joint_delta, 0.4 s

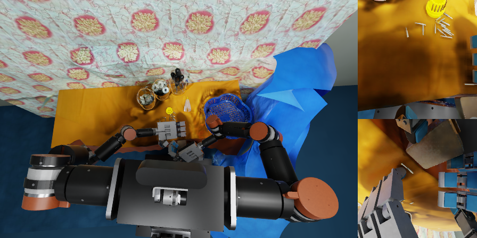R joints 166 -99 -50 60 -154 -50 -11, 251 -28 10, 73 30 -61, 28 -95 -14, 40, tips -99 -61 139, -112 -130 143, -71 -124 130, -45 -140 127. L joints -99 -83 -47 85 -64 -38 -102, 296 76 46, 16 36 -92, 70 -70 -15, 119, tips -105 42 146, -142 182 139, -113 199 138, -81 210 137. Camera 36 -15 1238, 31 2 -95, 7 -100 0

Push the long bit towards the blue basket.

R500500500500500500500499t500500500i500500500m500499500r500500500 L508509500519514503486501t500500500m500500500r500500500
